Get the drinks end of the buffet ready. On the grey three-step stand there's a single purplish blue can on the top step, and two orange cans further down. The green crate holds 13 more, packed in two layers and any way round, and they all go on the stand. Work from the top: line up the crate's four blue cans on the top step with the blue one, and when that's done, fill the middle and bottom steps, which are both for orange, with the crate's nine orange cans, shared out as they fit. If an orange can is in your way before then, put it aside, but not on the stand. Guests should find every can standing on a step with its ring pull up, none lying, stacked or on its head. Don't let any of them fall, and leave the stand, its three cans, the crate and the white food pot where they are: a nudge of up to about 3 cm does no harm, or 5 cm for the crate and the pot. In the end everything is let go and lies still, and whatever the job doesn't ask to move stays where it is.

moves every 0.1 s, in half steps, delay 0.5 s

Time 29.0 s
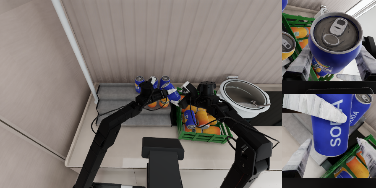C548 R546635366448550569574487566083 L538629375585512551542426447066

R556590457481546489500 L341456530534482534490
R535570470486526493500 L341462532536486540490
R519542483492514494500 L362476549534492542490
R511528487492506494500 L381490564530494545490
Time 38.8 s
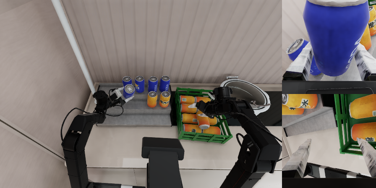C548 R576653354461581544583551478085 L476640383577500563558540429066

R511524489488500499500 L487548553496496496490
R505518488490502498500 L495520526
R503518488490502500500 L498490510508500500490
R503520488488502501500 L502470502510500500490
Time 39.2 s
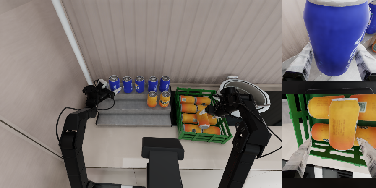C548 R595666354474592528595530490085 L455641398559507580580505440066

R503520488488502501500 L502462498512500499490
R502516490492502500500 L502462498512500499490
R502510494 L500464498510500500490
R502504498 L500470498508500500490
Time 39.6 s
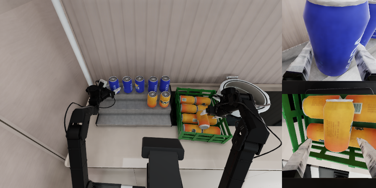C548 R597668355475593526596528492085 L453652407556512582583498444066

L500478498
L500488498
hold
hold
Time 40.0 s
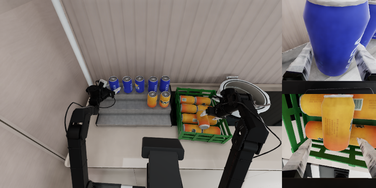C548 R597669353474594523595528490085 L453651407556510582583499444066

hold
hold
R498520506498494496500 L502512506
R497538512496490494500 L503524512500502498490
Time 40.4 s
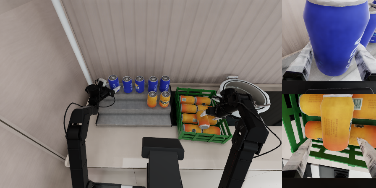C548 R598669353475594523595528490085 L453648407556507582582500443066

R491562518494490496500 L505540522
R483574519492492496500 L503552528
R485560511492494498500 L503548524
R484542507494496500500 L503540518
R492518504498500500460 L502524510
R494504502502500500460 L502512504
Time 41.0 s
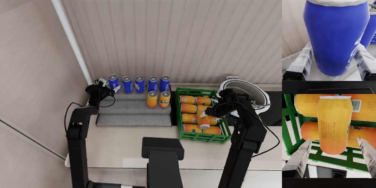C548 R598672354476595521596526492085 L453648407556506582582501443066

R496500502502500500460 L502504502
R500500502502500500460 L502504500
R500500502500500500460 L502504500
R500500502500500500460 L502504500
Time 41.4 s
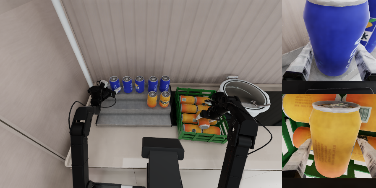C548 R596684356477596515597524494079 L453655411557507582582500443066

L502510500498502500515
L502512500498502500515
R502476500502500500490 L491514486498500500513
R502454498504498500490 L479526473492500500500
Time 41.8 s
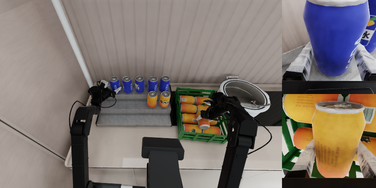C548 R595685356477596515597524494066 L453656412557507582582500443066

R498434498508498500490 L461524446490500500500
R494422498512496497490 L442516429492498498500
R456428500522480493490 L440480427494498498500
R420438502531468488490 L443450433494496500500
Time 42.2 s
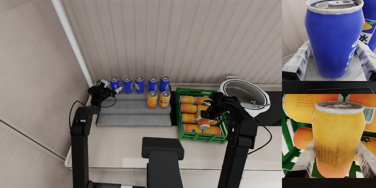C548 R595685356477596514597524494066 L453654411557504582582502443078

R384444506543456488490 L455442448
R376448506549454486490 L466450460
R376450510553458485490 L481480477
R375452514556460489490 L490506490492498498500
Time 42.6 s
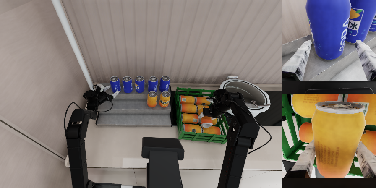C548 R595675355479596516598522496066 L448655401559505581581500441079

R375450516558466493490 L496520498492500498500
R375446518560472497490 L496526500490500498500
R375438518560478501490 L494528500490498498500
R377434520560484505490 L494526500490498498500
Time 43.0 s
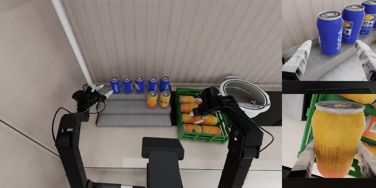C548 R575666358482591537596508527066 L441643393558503581581502442079

R379428518559490509490 L496520502494500500500
R379426516559494513490 L498514502
R379428516557498519490 L498508502
R381434514553502521490
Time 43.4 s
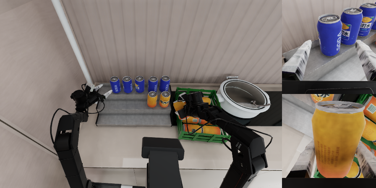C548 R552659362478573565588487545066 L441642392558503581581502442079

R387446514549510526490
R388452511548514532490
R397480515540518536490
R403500519536520538490
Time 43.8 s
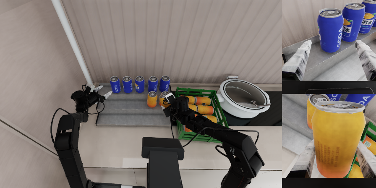C548 R530647367473542586587473541066 L440644392558506581581500442079

R421536530528522535490
R434562537524522533490
R456576546517518525490
R470576550513514519490
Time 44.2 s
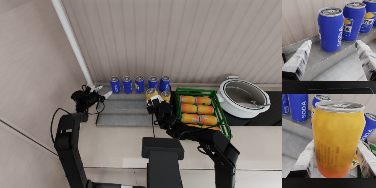C548 R510640370478509597594476523066 L440645392558506581581500442079

R486544541509508514490
R500516536506504510490
R505482520508500510490
R502468506508500508490
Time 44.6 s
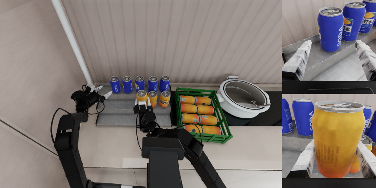C548 R496651377494491599600493505066 L440645392558506581581500442079

R502468500506498508490
R500470496506498508490
R500472496506498506490
R500472496506498506490
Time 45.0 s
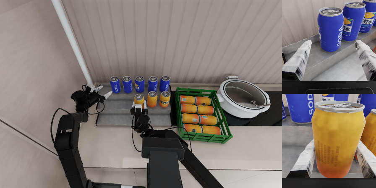C548 R492665384500489599600495499066 L440645392558506581581500442079

R498476496504498506490
R498482498
R498490498
hold
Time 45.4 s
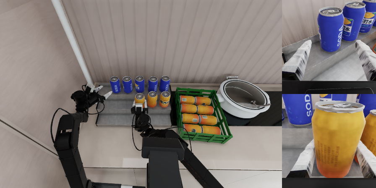C548 R493665385501488599600497499066 L440645392558506581581500442079

hold
hold
R500510508498498498490
R499520518496494496490
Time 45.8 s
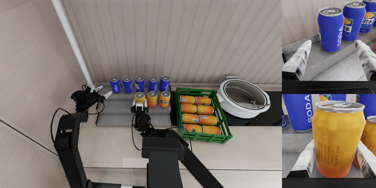C548 R493662385501486599600499499066 L440645392558506581581500442079

R501534530494494494490
R508540540494496494490
R510536534
R507528524
R503514514
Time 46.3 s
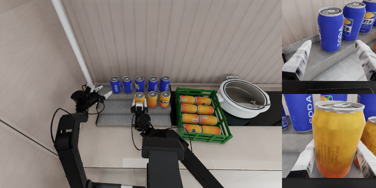C548 R492662385498486599600499502066 L440645392558506581581500442079

R500506506
R502508504500502500514
R502514504500502500511
R504516492500500500509
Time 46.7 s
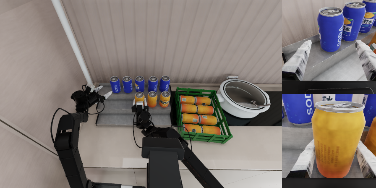C548 R493667390495489599600497505066 L440645392558506581581500442079

R501536480496500494500
R500546454494500492500
R499548432492500492500
R503528432491498486500
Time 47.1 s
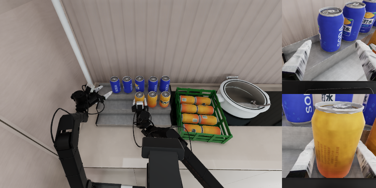C548 R493667392495488599600498504071 L440645392558506581581500442079

R509506443491496478500
R530468464488494463500
R547442480487490447500
R568436493485486435500
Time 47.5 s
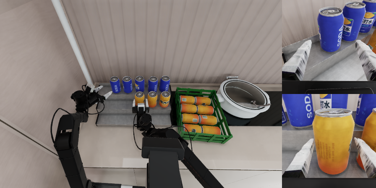C548 R494666386495485599600501505076 L440645392558506581581500442079

R584450500483484429500
R594486505474484423500
R598508505472484423500
R604532505468482425500
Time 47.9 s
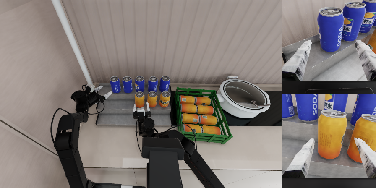C548 R496660375488489599598485510076 L440645392558506581581500442079

R608546505465482430500
R612560503459482436500
R612562501457482442500
R614568496454484450500
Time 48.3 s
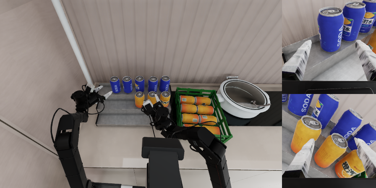C548 R510646374474507596579445525076 L440645392558506581581500442079

R616566494452486458500
R616568490450486466500
R614568490449488472500
R613576486447490481500
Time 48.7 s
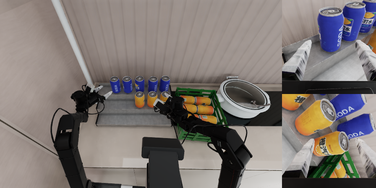C548 R529652374469539586543424550076 L440645392558506581581500442079

R611578485445492487500
R613580482446496495500
R609580483448500501500
R603586483450504504500
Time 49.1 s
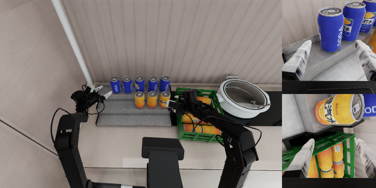C548 R549659372472568567516434574076 L440645392558506581581500442079

R595590485454504506500
R568580491466504506500
R542570492474506503500
R517544489482502501500
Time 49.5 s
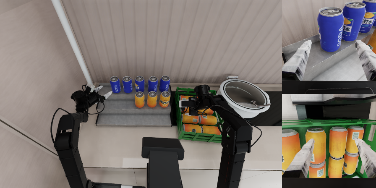C548 R568669369471587541506459591076 L440645392558506581581500442079

R507526488488500501500
R506518490492500500500
R507518488492502498500
R507520488492502498500
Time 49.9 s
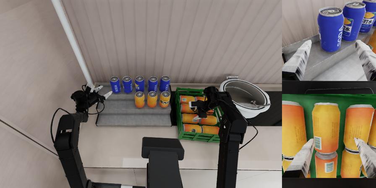C548 R583682368468592522509480598076 L440645392558506581581500442079

R507520488490500498500
R506516492492500500500
R504510496
R502506498
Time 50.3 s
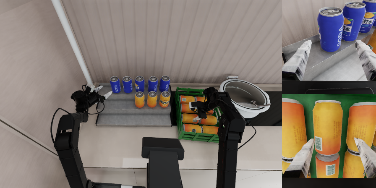C548 R584684368467592520509482598076 L440645392558506581581500442079

hold
hold
hold
hold
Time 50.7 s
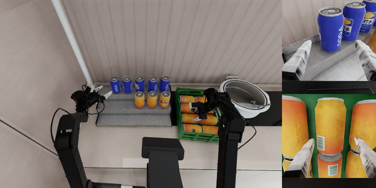C548 R584685367467593517509485598076 L440645392558506581581500442079

hold
hold
hold
R500520500496500498500 L520504493494500494500
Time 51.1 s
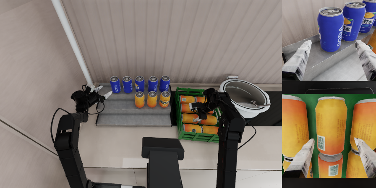C548 R585686367467593517510486599076 L440645392558506581581500442079

R502540500494498498500 L537506488487502489500
R502562502490498498500 L581514472475506477500
R500572502488498499500 L618514458468508470500
R500560502490498498500 L643518439460510466511
R500542500494500498500 L653518430458512464511
R500520502498500500460 L652516422456512466506
R500504502500500500460 L650518421456512466500
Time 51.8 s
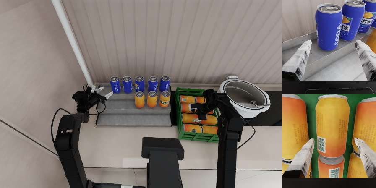C548 R585690367467593514509488599076 L443646391558508581582491443079

R498500502500500500460 L648520419456510466500
R498498502502500500460 L646522417454510468500
R496470502506500500460 L646526415454510470500
R492444504510500500490 L646524417454508470500
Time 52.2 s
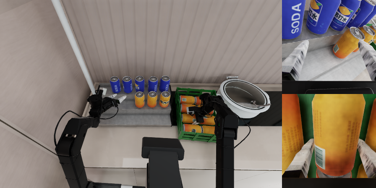C548 R585700367467594508508494600076 L463651384561515578576460448089

R488412505514500501490 L640522423459506472500
R482388507520500501490 L633526429463506478500
R492382502522504501490 L602522449475506485500
R506386498522508501490 L574520466484506491500
